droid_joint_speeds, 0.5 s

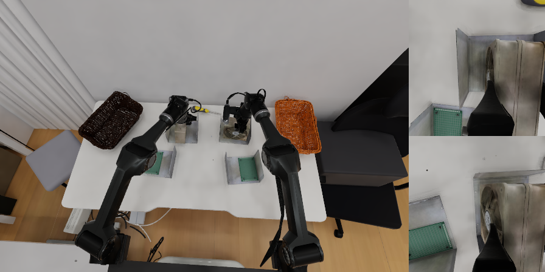R joints 13 153 -136 9 67 -79, 532 -152 129, 11 16 -98, 99 -7 10, 52. L joints -22 154 -137 12 63 -30, 536 116 119, 24 9 -97, 0 -100 -9, 47. Camera 0 -25 1021, 46 2 -89, 5 -100 0

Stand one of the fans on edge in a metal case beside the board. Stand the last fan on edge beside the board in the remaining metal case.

[0.04, -0.43, 0.39, -0.04, 0.00, 0.21, 0.88, 0.00, -0.38, 0.35, 0.00, 0.03, 0.03, 0.96]
